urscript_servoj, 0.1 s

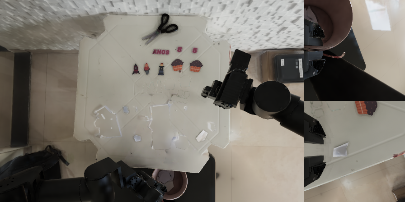R joints -86 -54 104 -110 -165 8 -71, 394 -185 45, 0 0 -100, -38 -92 0, 23. L joints -19 52 -82 -138 -8 40 -55, 2 6 -35, -50 -49 -72, -81 54 20, 10. Camera 315 -4 895, 7 6 -100, 2 -100 -5
servoj([-1.5064, -0.9469, 1.8169, -1.9176, -2.8763, 0.1414, -1.2387]) # right
rq_move(182) # right
servoj([-0.3233, 0.9124, -1.4283, -2.4145, -0.1388, 0.6907, -0.9635]) # left
rq_move(223) # left

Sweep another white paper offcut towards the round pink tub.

servoj([-1.5069, -0.9447, 1.8146, -1.8983, -2.8779, 0.1569, -1.2370]) # right
rq_move(180) # right
rq_move(255) # left
